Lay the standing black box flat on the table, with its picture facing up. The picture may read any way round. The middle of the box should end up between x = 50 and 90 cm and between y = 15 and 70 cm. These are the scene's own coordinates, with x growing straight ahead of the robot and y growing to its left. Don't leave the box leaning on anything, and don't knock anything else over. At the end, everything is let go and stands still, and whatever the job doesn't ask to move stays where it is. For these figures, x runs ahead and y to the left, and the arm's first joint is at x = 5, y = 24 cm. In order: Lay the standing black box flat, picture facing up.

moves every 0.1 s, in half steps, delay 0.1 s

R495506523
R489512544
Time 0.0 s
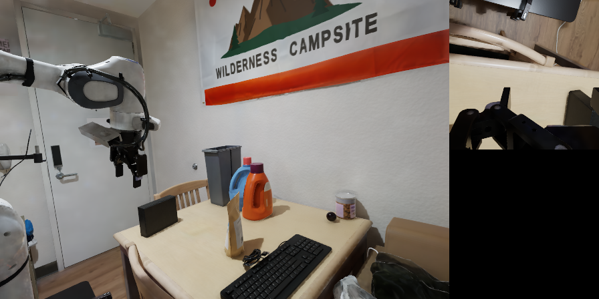C507 R427540415480596519421473555087e353475321

R478524585498500496500
R469534618
R463544647494504497500
R460550662494504497500
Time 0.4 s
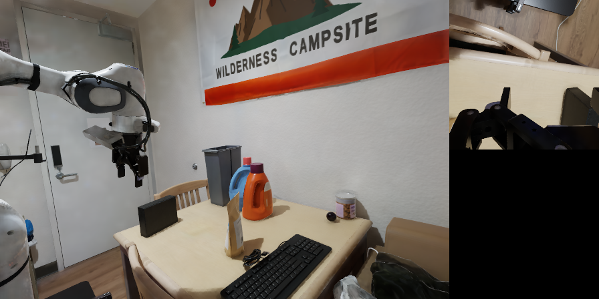C507 R423544428482597518420475555087e357471325

R461552670492504497500
R464550673492504497500
R466548677492506497500
R466550681494506497500
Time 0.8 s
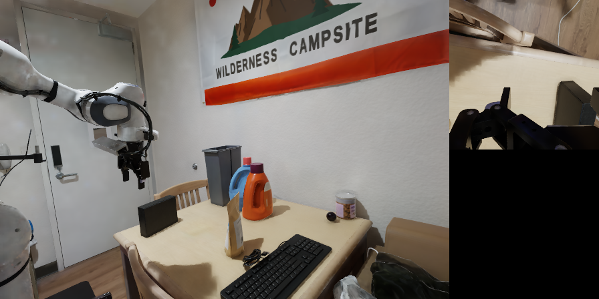C507 R416553453487598514420481556087e367464342

R469552683494506497500
R469556683492504497500
R472560680492504497500
R476564680489504493500
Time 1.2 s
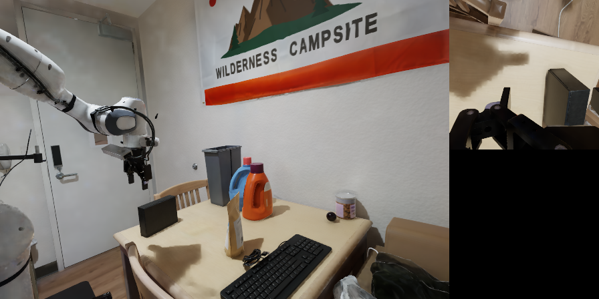C507 R410561477489599511420485558087e376462362

R482572679489506491500
R484578679489506491500
R491578664489506491500
R497578647489506491500
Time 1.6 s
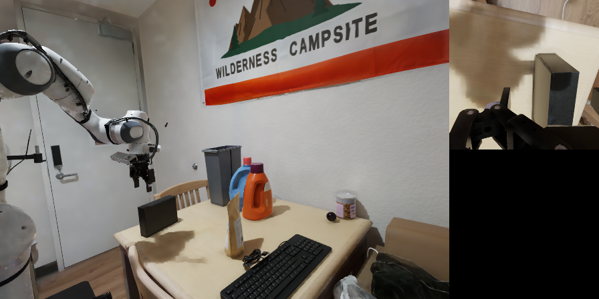C507 R407571496494600506420491559087e385465381

R506570618489506491500
R509560594491506491500
R512542565491504491500
R513528543493504493500
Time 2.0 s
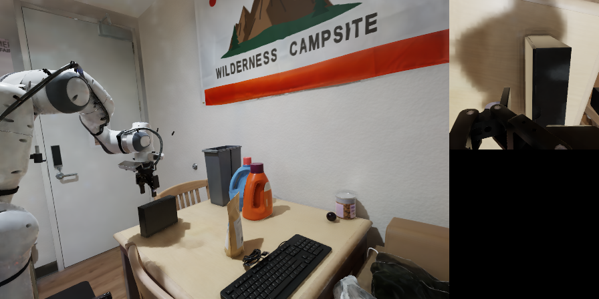C507 R407583511498600502420497560087e391473398

R511510525495504494500
R510498513495504494500
R509492507496504496500
R508490503496504496500
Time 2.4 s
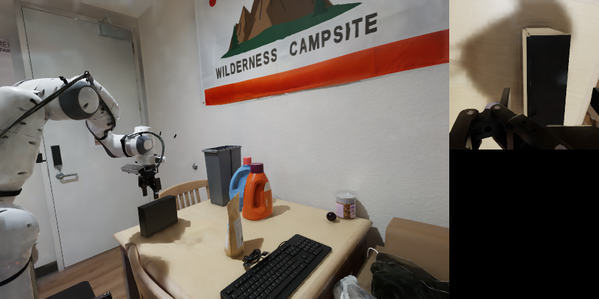C507 R407584513498600501420498560087e393475402

R508492503
R506494501
R504496502
hold
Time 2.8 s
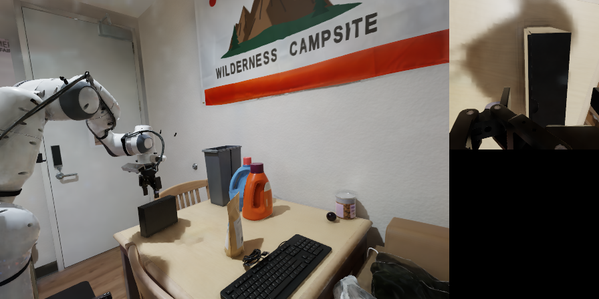C507 R408584514499600500421500562087e392476402

hold
hold
hold
hold
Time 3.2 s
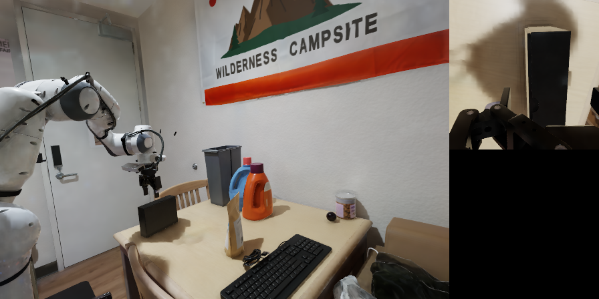C507 R409584514500600499421500562087e393477403

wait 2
R510516517502496500500
R520530534502494500500
R520532534
R520544536502494500500
R518546534502492502500
R514544533502492502500
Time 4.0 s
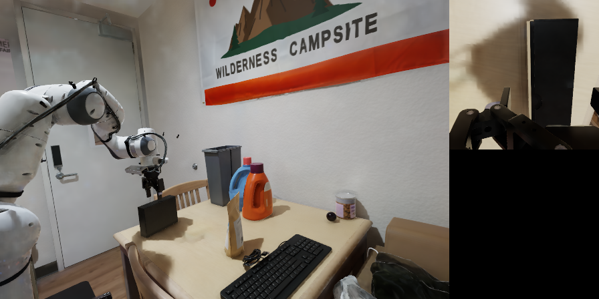C507 R411589517501600498421502562087e394480407

R511536529504492502500
R509532525504492502500
R506526519504492500500
R504522516504492500500
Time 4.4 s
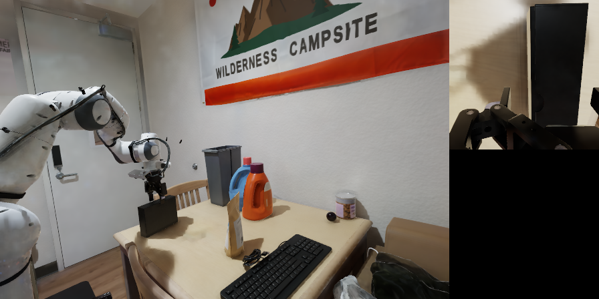C507 R413594519500600497421502561087e396483410

R504520514506492499500
R504520514506494501500
R503516512506494501500
R503514510504494502500
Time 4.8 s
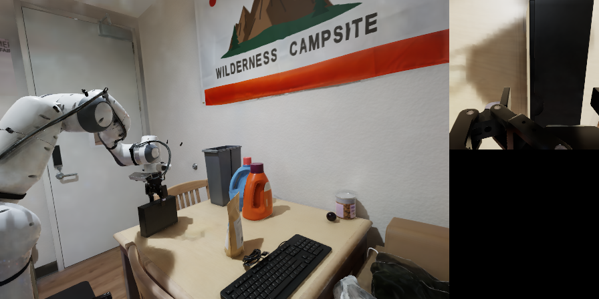C507 R413597520500600498421502561087e396484412

R503512508504494502500
R501508508504494502460
R501506510504494500460
R501504510504494500460
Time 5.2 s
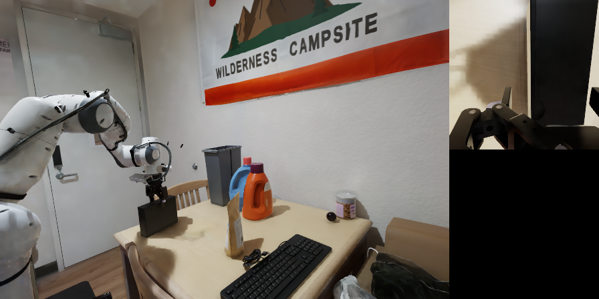C507 R413598520500600497421502561070e396485412

R503502510506494499460
R503502510506494501460
R503502508504494502460
R503502506504494502460
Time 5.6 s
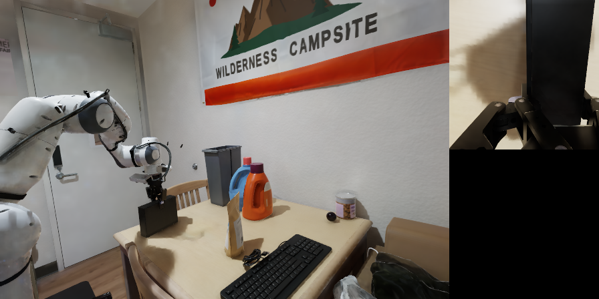C507 R413598520501600498420501560051e396485412

R502502504504496502460
R502502504502498502460
hold
hold
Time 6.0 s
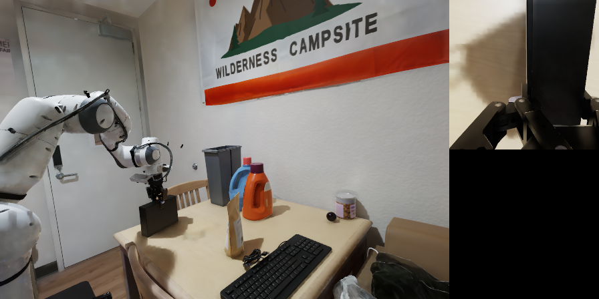C507 R413598521501600500419501558051e397485412

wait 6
R498502498
hold
hold
hold
R500482496502502504490
R504462496505502506490
R513454488512506519490
R520448478522510530490
R525452469526514537490
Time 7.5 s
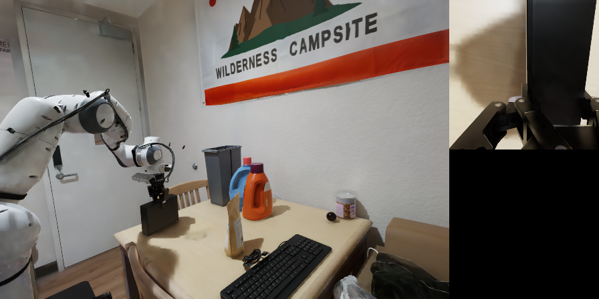C507 R415597523494600505420492560051e399484410

R523458457531514539490
R515468454531514539490
R505474455533514539490
R495480458532514537490
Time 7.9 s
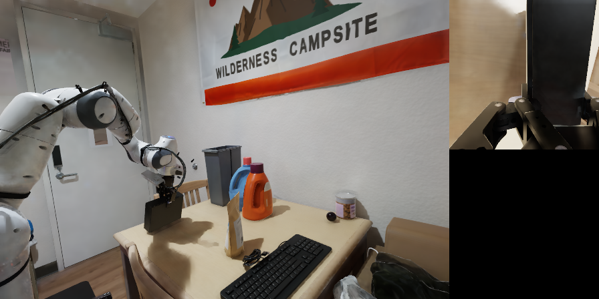C507 R423595519473593525431463562051e406481403

R491484461532514537490
R488486465534514536490
R486488467534512536490
R483490472536512534490
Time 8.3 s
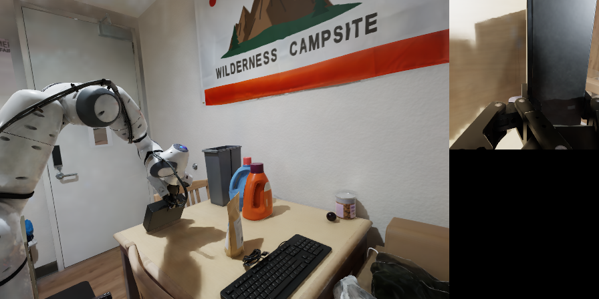C507 R424597516460582541443443559051e411480398

R481494478538512534490
R476502487540512534490
R475508493540512536490
R474514501534510530490
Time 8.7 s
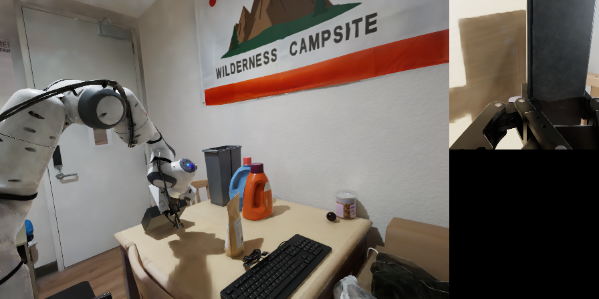C507 R425601510452564560459423550051e420482393

R475512507527506525490
R474506515522504520490
R472494519520502516490
R472484519516498512490
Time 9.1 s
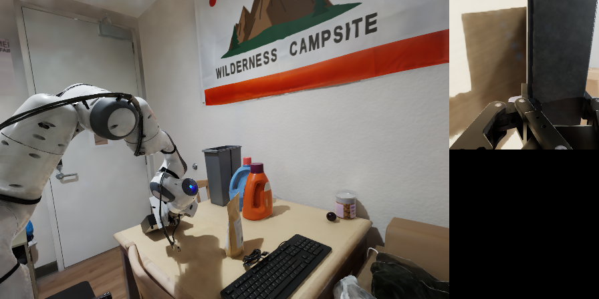C507 R425606509451556567467417545051e426486391

R470486520511496511490
R470490518507496509490
R470496520507496507490
R470500520507496507490
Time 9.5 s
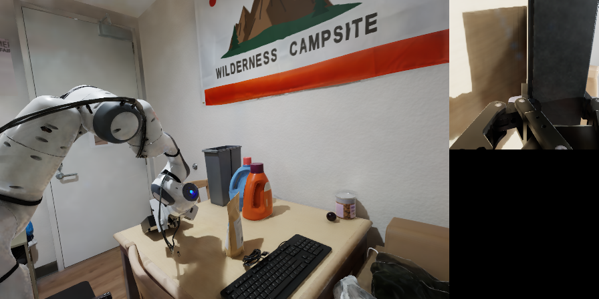C507 R425607509451554569468416543051e428487391

R470504518505496507490
R470502518505496507490
R470502516505496507490
R470502516503496508490
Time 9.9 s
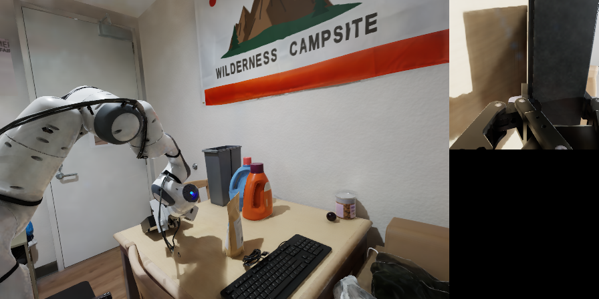C507 R425607510451553569468415542051e428488391

R470502516503496508490
R470502516503496508490
R470502516503496508490
R470502516503496508490
R470502516503496508490
R470502516503496508536
R470500516503496508536
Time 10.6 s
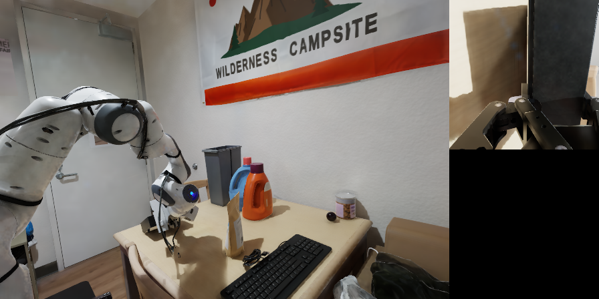C507 R425607510451553569468415542051e429488391

R470500516503496508536
R472496517503496506529
R482486518504498504520
R492480517504498502511
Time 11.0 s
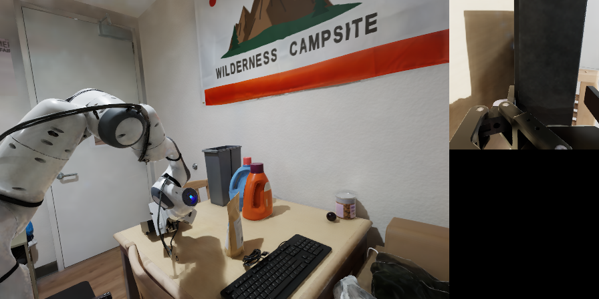C507 R421609511448551569470414541086e430490392

R499480510
R502486504
R502492500
R502494496
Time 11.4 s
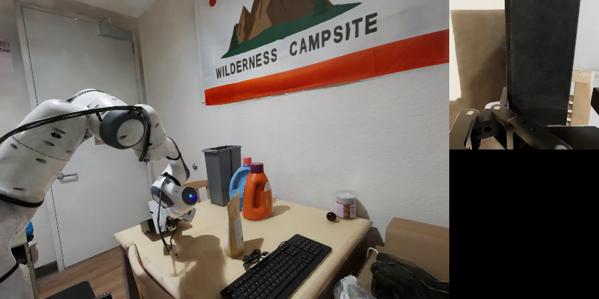C507 R421608512448550569469413540087e430490392

R501496494
R501496494
R501496494
R501496494
R522506481
R541518467
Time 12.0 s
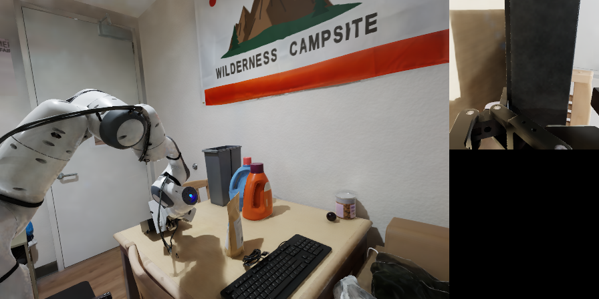C507 R422607512448550569470413539087e430490392

R542530463
R536538464
R519538472
R506538479
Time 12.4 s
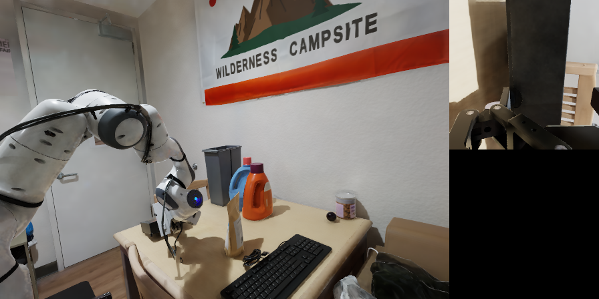C507 R428610508449550570471413540087e431490391

R498534484
R498530486
R504526479
R507522475
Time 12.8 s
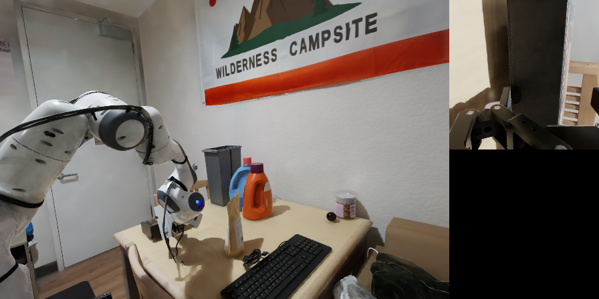C507 R429612506449550570471413540087e432491390

R516518464
R521518455
R524498447
R526478443
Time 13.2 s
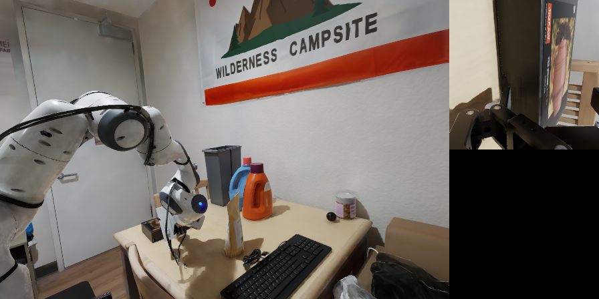C507 R433612503448549570472413540087e433490388

R522438445
R516404446496496496500
R507382453494496497500
R499372458492496497500
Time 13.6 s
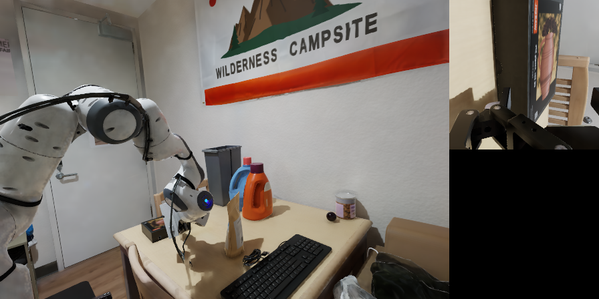C507 R438600499448546572472411536087e429485383

R490412465490498497500
R486456469490498497500
R485494472490498499500
R485514478492498501500
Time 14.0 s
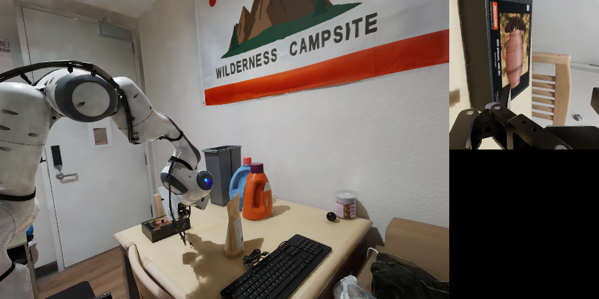C507 R438587497448548571469412537087e420476380

R490520483492498501500
R492518485494500501500
R497512490
R499508494
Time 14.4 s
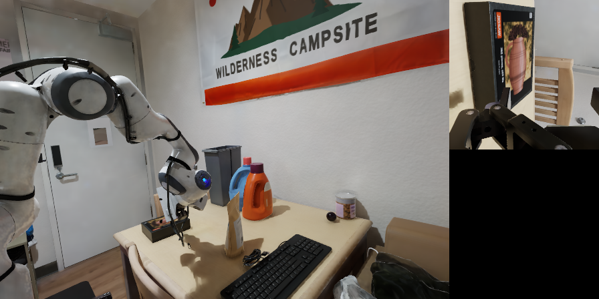C507 R436589495447549569470413539087e419475380

R502504500
hold
R502500504
R500500504
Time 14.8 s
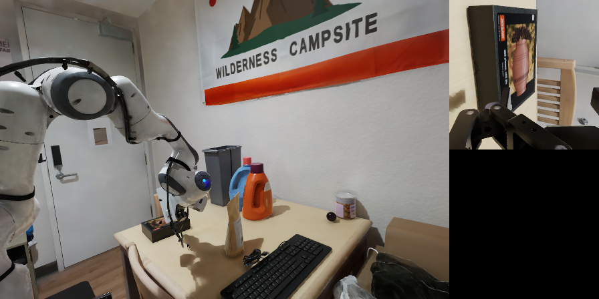C507 R436589494448550569470413540087e419475380

hold
hold
hold
hold
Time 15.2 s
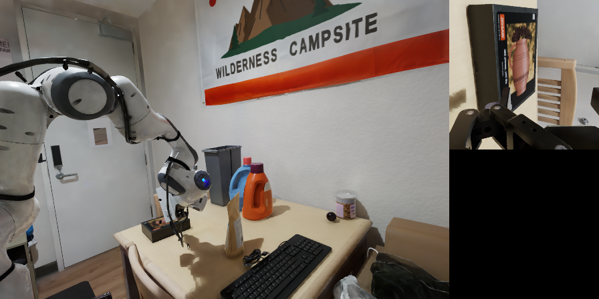C507 R436589495448550569470414540087e419475380

hold
hold
hold
hold
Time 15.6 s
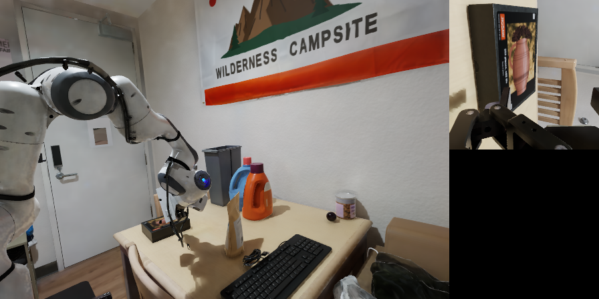C507 R437589495448550569470414540087e419475380

hold
hold
hold
hold
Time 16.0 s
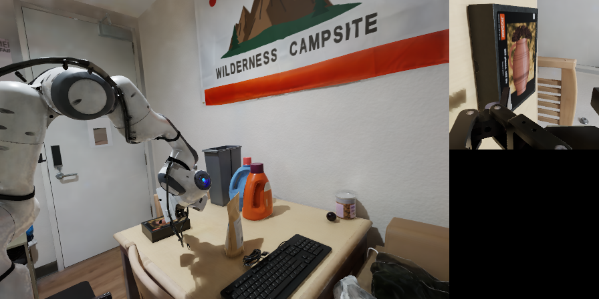C507 R437589495448550569470414540087e419475380

hold
hold
hold
hold
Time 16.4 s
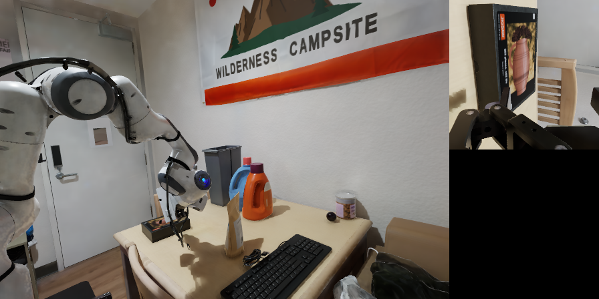C507 R437589495448550569470414540087e419475380

done
